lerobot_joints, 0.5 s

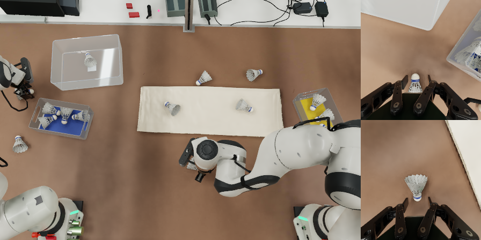R joints 38 24 25 -132 -23 151 19, 207 -75 27, 0 -2 -100, 89 -45 1, 62. L joints 29 37 -5 -107 2 143 91, 578 787 23, -2 -2 -100, -91 -41 2, 62. Camera 11 14 1241, 33 2 -94, 2 -100 -1
{"right_j1.pos": 38.1, "right_j2.pos": 24.0, "right_j3.pos": 24.9, "right_j4.pos": -132.3, "right_j5.pos": -22.9, "right_j6.pos": 150.8, "right_j7.pos": 19.0, "right_grip.pos": 70, "left_j1.pos": 28.5, "left_j2.pos": 37.0, "left_j3.pos": -5.2, "left_j4.pos": -106.5, "left_j5.pos": 1.6, "left_j6.pos": 143.1, "left_j7.pos": 91.4, "left_grip.pos": 70}

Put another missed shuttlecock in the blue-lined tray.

{"right_j1.pos": 38.8, "right_j2.pos": 26.3, "right_j3.pos": 24.0, "right_j4.pos": -130.7, "right_j5.pos": -24.0, "right_j6.pos": 152.4, "right_j7.pos": 20.0, "right_grip.pos": 0, "left_j1.pos": 28.2, "left_j2.pos": 38.1, "left_j3.pos": -4.9, "left_j4.pos": -105.9, "left_j5.pos": 2.0, "left_j6.pos": 144.9, "left_j7.pos": 91.0, "left_grip.pos": 0}
